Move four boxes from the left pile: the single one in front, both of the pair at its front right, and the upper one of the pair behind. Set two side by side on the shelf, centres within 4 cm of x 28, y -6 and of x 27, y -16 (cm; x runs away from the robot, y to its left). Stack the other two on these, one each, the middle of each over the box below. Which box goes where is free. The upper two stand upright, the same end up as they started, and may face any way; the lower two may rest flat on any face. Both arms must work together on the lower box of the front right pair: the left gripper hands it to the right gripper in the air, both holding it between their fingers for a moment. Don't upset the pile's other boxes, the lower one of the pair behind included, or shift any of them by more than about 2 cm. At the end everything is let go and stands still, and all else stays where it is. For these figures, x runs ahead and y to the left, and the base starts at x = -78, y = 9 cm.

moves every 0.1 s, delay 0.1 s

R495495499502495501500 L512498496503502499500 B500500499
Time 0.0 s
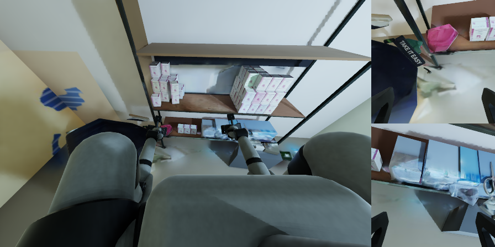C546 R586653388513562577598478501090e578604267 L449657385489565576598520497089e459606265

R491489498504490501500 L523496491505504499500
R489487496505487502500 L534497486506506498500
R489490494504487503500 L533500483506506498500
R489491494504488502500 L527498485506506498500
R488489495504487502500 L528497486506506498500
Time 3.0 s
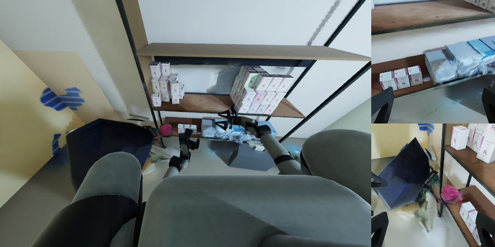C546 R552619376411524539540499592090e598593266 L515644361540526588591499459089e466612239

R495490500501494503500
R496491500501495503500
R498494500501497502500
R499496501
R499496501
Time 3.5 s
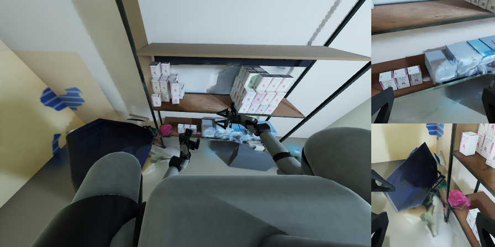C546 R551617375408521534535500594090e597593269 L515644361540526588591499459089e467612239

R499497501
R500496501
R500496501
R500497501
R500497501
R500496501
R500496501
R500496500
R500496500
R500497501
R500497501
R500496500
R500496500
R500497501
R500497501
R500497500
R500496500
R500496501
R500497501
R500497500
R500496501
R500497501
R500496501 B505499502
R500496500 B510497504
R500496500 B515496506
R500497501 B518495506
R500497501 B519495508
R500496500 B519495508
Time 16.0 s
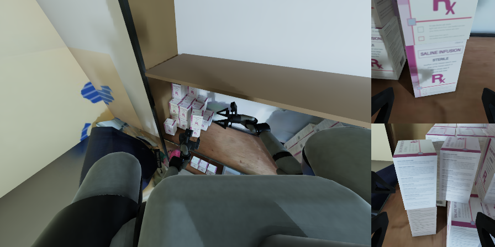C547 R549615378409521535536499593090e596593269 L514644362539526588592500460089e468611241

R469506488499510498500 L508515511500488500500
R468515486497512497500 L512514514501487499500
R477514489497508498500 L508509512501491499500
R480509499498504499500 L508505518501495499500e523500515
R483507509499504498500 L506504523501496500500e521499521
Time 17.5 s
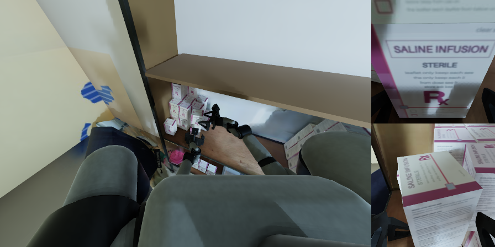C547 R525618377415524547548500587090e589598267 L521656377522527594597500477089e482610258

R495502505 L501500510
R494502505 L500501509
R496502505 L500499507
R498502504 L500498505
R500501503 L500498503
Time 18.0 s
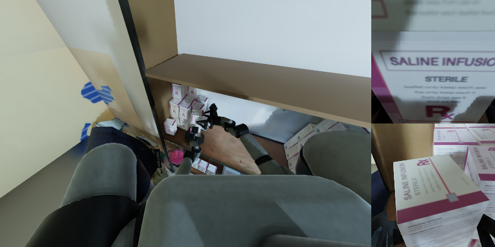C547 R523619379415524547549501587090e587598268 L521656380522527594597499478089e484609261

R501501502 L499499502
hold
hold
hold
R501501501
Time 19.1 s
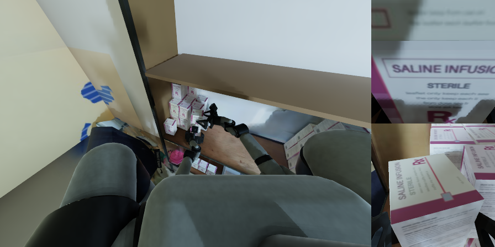C547 R524619380416525548550500587085e587598269 L521656380521526594598499478084e484609261

R499500500500500500490 L500500500500500500490
R499500499500500500490 L500501500500500500490
R499501499500500500490 L501501499500500500490
R499501499500500500490 L501501499500500500490
R499500499500500500490 L501501499500500500490
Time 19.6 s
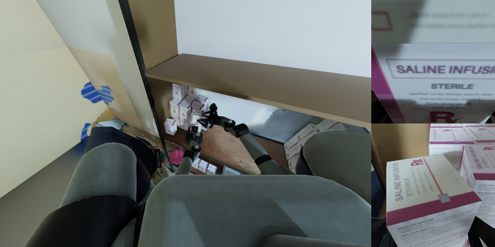C547 R524619380416525549550500587065e587598269 L521656380521526594598500478071e484609261

R499500499500500500490 L501501499500500500490
R499501499500500500490 L501501499500500500490
R499500500500500500490 L501501499500500500495
R499500500500500500495 L501501500500500500495
R500501499500500500495 L501501500500500500495
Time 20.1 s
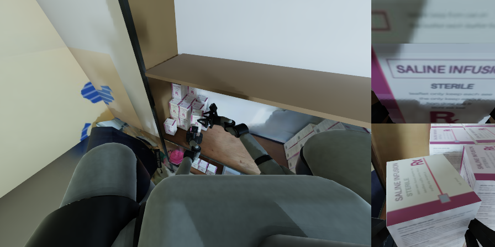C547 R523619380416525548550500587063e588598267 L521656380521526594598500478069e484609262

R509492494500503501495 L501501499499500500505
R518482489500505501505
R528483484501511500500
R533494482500516499500
R519503483498511501500
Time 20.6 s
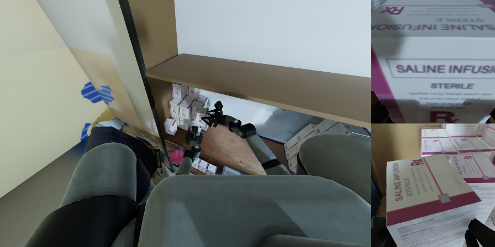C547 R533611376425524561563498578063e591599260 L521656380521526594598500478069e484609262

R519506483498512501500
R528499484500516501500
R521496488501512501500
R520507486499512501500
R526506484499516501500
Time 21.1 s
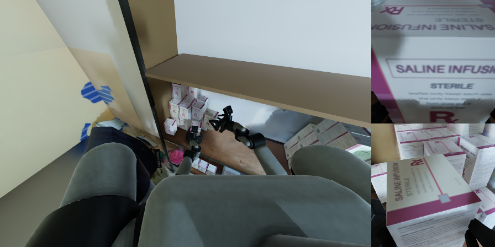C547 R544613370440525576578499562063e591602246 L521656381521526594598500478069e484609261

R521501488500512501500
R519506489499512502500 L503494492500504500500
R527504489500516502500e494502477 L507488484500507500500
R521502491501512501500e498500483 L506490487501506500500e498505480
R520508490500512501500 L512493490501510500500e498503487
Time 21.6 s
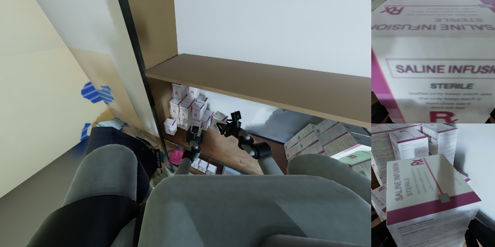C547 R557616364461526588591499541063e587604235 L523653376527526593596500472069e481610257

R527507490501516501500 L519491492500516500500
R522503492501512501500 L513488497501512500500
R522507492501513501500 L516487498502513500500
R529507492502517500500 L522488496501517499500
R523504494502513500500e495501491 L517488498501513499500
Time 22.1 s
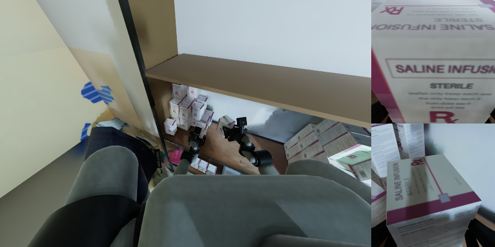C547 R571620360486525596599499515063e582606228 L532650372550527582585499448070e477610255

R522509492500512500500e494501492 L515487500502512500500
R529510492501516500500 L522487497502517500500
R523507493501513501500 L518488498501514499500
R524511492500513501500 L516488499501513499500
R531510491501517500500 L521489495501517500500
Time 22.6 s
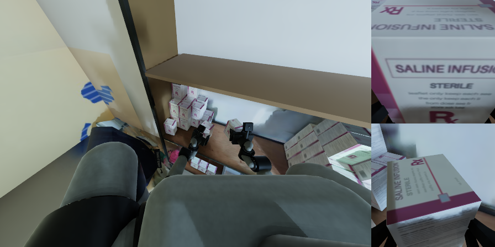C547 R580624357504525597600500495063e576607225 L539647370566527570573499432070e473609259

R526507493501513500500e472508497 L517490497501513500500
R524509492500513500500e467509499 L514490499501511500500
R529511491500516501500 L517491496501514500500
R523508493501513501500 L515491497501511499500
R525509493501514500500e470506507 L505493501501504499500
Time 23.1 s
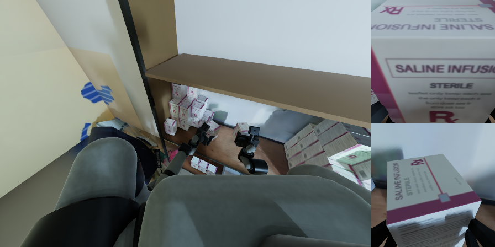C547 R594629354529526592596499471063e565610226 L547644367580527554556499417070e470608263

R530509492501517500500e462506512 L501495502
R524508493501513501500 L501496501
R519512494501510500500 L501496502
R518513496502510499500e474502514 L502496502
R519517495501510500500e474502516 L501495502
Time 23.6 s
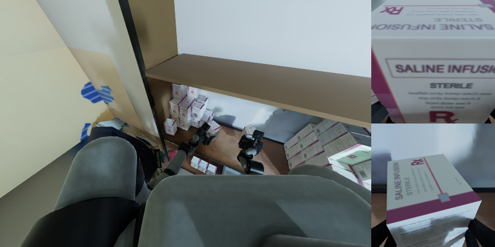C547 R605636349549525584587497450063e554612229 L547644367580527554556499417070e470608264

R512512498502508501500 L501495502
R508507501502504500500 L501495502
R506506502 L502495502
R504506501 L501495502
R503505501 L501495502
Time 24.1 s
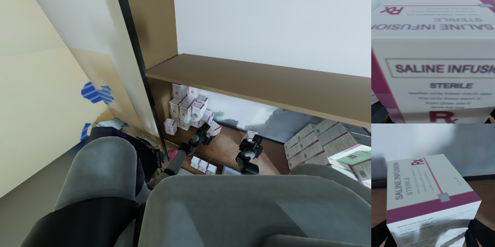C547 R609643349554526580583499444063e549612234 L547645367580528554556499417070e470607264

R502501501e506501500 L501495502e499499502
R502500502 L501495502
R502501502502501499500 L501495502
R502504502 L502495502
R502504501 L502495502
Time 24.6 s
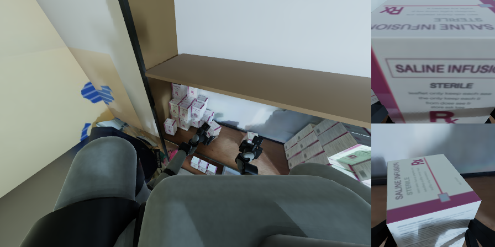C547 R609646348555525580583498444063e550612234 L547644367580527554556499417070e470607264

R501499502 L502495501
R501497502 L501495501
R501498502 L502495502
R501498501 L502495502
R501497501 L502495502
R501497501 L501495501
L501495501
L502495501
L502495501
L502495501
L502495501
L502495501
L501496501
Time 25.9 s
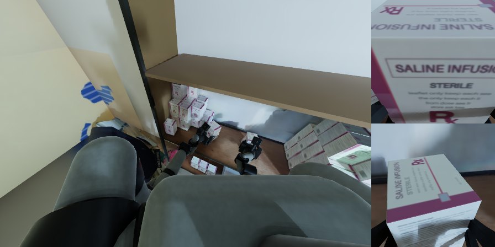C547 R609646349555525580583499444062e550612234 L547644367580527554556499417070e470607264

L501498501
hold
hold
hold
hold
R500500500500500500528
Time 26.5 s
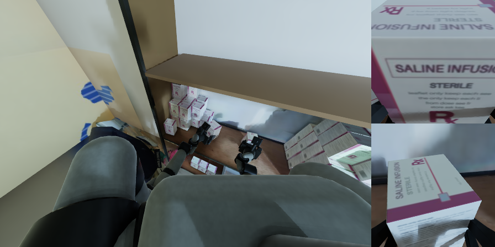C547 R609646349555524580583499444062e550612235 L548643367580526554556500417070e470607265

R500501500500500500528
R500501500500500500519
R500502499
R500503499
R500503498
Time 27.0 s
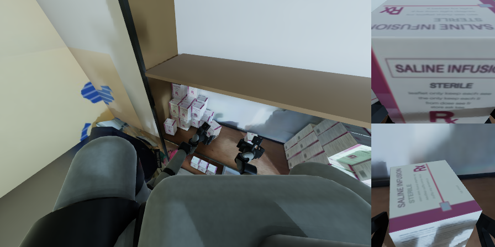C547 R609644349555523580583499444089e549612232 L548644367580527554556500417070e470607265

R500503499
R492500487
R484495476
R477495468498499501500
R476502465496498501500
R477499467496497500500e486490465
R474498478495490500500e491490469
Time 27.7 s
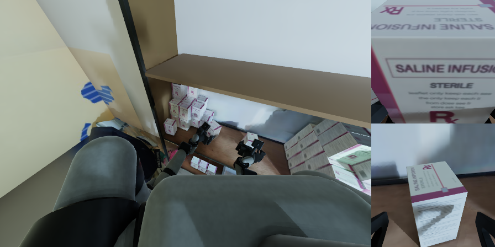C547 R601638338553522582584500445089e547610222 L548644367580527554556500417070e470607265

R470498488495483502500
R471499498495480501500
R473500503495480501500
R475501506494480501500
R476499506495480501500
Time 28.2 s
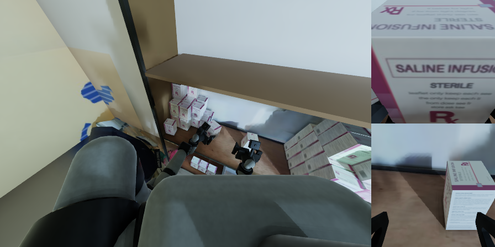C547 R587635339522529593597499477089e552607213 L548644367580527554556500417070e470607265

R476500507495479501500
R476500507495479501500
R477497509496480500500e537497501
R476495509496480500500e539497504
R476497508496479498500
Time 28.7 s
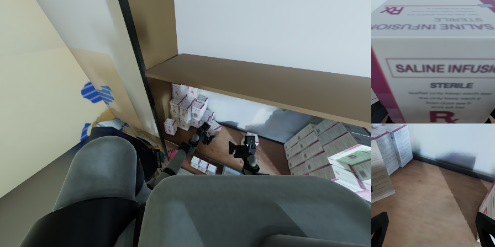C547 R577633343493535594600500508089e564606213 L548644367580527554556500417070e470607265

R476496508496479499500
R477498508495479499500
R478497509496480499500
R475497513496480498500
R473500516495480498500e539493532
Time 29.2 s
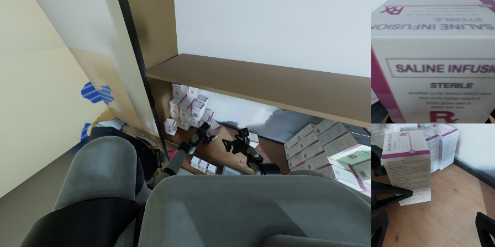C547 R565630348462539584591499542089e578605220 L548644367580527554556500417070e470607265

R472500523495486498500e533495538
R478501525496492497500
R483502523497496498500
R490504519497498497500
R492504515498500498500
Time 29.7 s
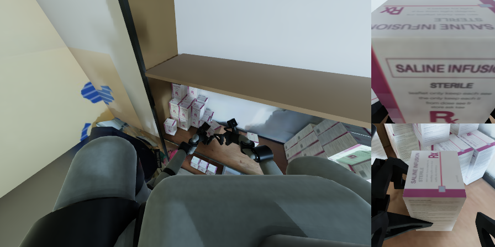C547 R553629359449544574583500556089e588604235 L548644367580527554556500417070e470607265

R494504513
R496505510498501499500
R497505507498501498500e504498512
R498504507e505497510
R497505505
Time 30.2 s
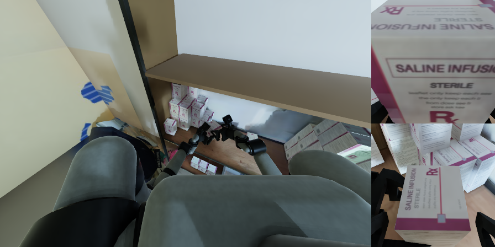C547 R550628365450545574583499556089e588604242 L548644367580527554556500417070e470607265

R497506504497501499500
R496505505
R499505504
R500505502
R501506499
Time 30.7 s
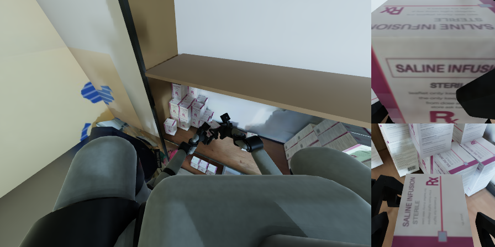C547 R548628367450546574583500556089e589603246 L548644367580526554556500417070e470607265

R501506499
R501506499
R501505499
R501505498
R501505498
R501506498
R501506498
R501506498
R501506498
R501505498
R501505498
R501506498
R501506498
R501505498
R501505498
R501506498
R501506498
R501506498
R501505498
R501505498
R501505498
R501506498
R501506498
R501505499
R501504499
R500505498499500500495
R500505498499500500495
R500505498499500500490
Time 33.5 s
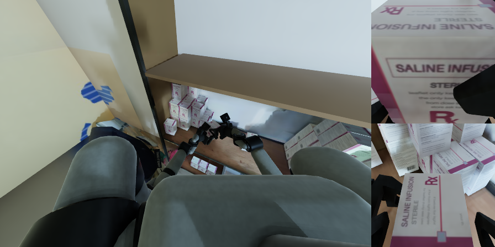C547 R548629367451547574583500556085e589603246 L548644367580526554556500417070e470607265

R501504499499500500490
R500504499499500500490
R500503499499500500490
R500503499500500500490
R500503499500500500490
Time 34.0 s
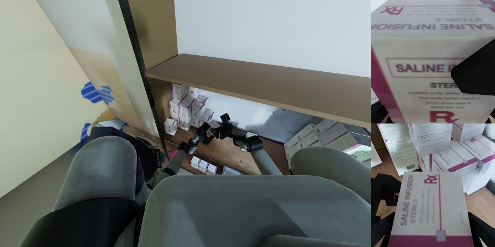C547 R549629367451547574583500556064e589603246 L548644367580526554556500417070e470607265

R500503499499500500490
R501503499499500499490
R500503499499500499490
R500503498499500500490
R500503498499500500490
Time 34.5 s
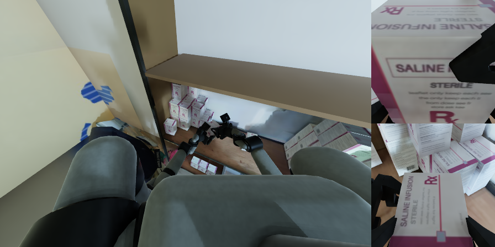C547 R548629367451546574583500556057e589603246 L548644367580527554556500417070e470607265

R500503498499500500495
R500503499499500500495
R500503499499500500495
R500503499499500500505
R500503498
R500503498
R500503499
R500502499
R500503499
R500503498
R500503498
R500503499
R500502499
R500502499
R500503499
R500503498
R501503499
R500503499
R500503498
R500503498
R500503499
R500502499
R500503499
R500503498
R500503499
R500503499
R501503499
R501503498 L500499500500500500521
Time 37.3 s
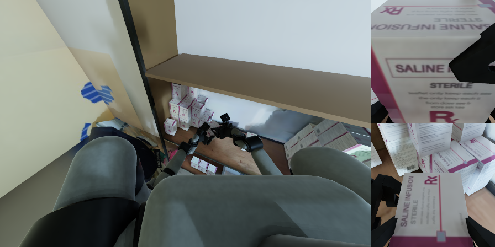C547 R548629367451546574583500556057e589603246 L548644367580527553556500417070e470607265

R500503498 L500500500500500500521
R499502499 L499501499500500500515
L499504498
L499504498
L499504499
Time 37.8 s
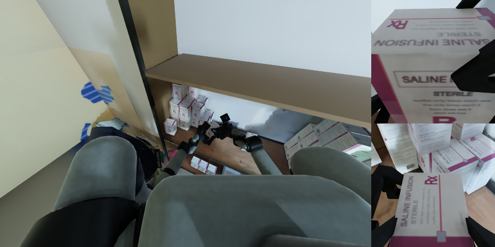C547 R549630367451547573583500556057e589603246 L548642368580526554556500417089e468607263

L499504498
L487504490
L475503482
L467507476
L463513474497500502500
L463511476497500502500
L476510483497500502500
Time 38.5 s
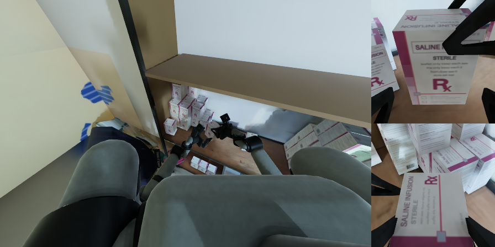C547 R549630367451547573583500556057e589604246 L535639359581523554555501417089e459608255

R504500499500503500500 L476509485498502501500
R509501499500507500500 L470506484498503500500
R512500499501509500500 L460504483499502501500
R509499500501507499500e501500496 L473506485
R511498500501508499500e501500496 L476505485499503500500
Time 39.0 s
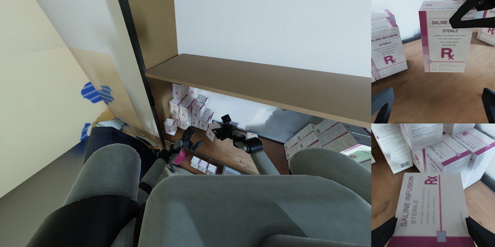C547 R552631366459548578588500547057e586605243 L521639352583524550552500415089e448605248

R514498499501510500500 L469502486500505499500
R516497498501512500500 L459502488500505500500
R512500498500510501500 L472504490499504500500
R511499498500510501500 L475503488499504499500
R516498499501512500500 L469501487500505499500
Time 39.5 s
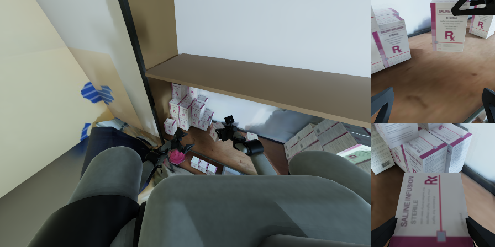C547 R558631366471548583594499534057e584606241 L510637348587520544545500411089e441602244

R519497498501514500500 L459502487500505500500
R513499498500510500500 L472503490499504500500
R513498499501510500500e496502497 L473505489498504500500
R517498499501512500500e493503497 L468503487499505499500
R517498498501513500500 L459503488499504500500
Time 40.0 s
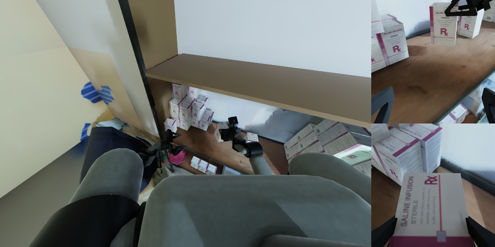C547 R566631365489548587599499513057e578608239 L492634343592517536537501407089e434598242

R512499498501510501500 L472504491499503500500
R514498498501511500500 L474503489499504500500
R521498498501515500500 L467501488499505499500
R521498498501515500500e472507500 L464502490499504500500
R523499497500517500500e465508501 L480504494
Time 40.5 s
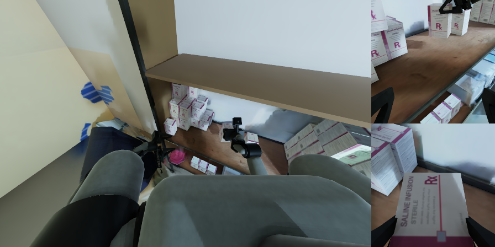C547 R573631364505547588600499494057e570610238 L479633340594515530530501405089e430595241

R526500496500520500500 L494504497
R527504496501520500500 L497504498
R524509496501517500500e464503506 L497504498
R519511496500513500500e464502506 L498503498
R509512497500508501500 L498503498
